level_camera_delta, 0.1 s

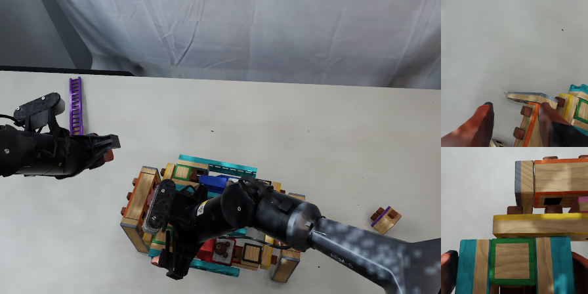R -96 607 211, -61 79 6, 21 10 97, 82. L -219 518 323, 23 85 48, 93 -33 14, 35. Camera 758, 0 83 55, 100 0 0

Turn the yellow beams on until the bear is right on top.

R500490499497501501460 L500500500
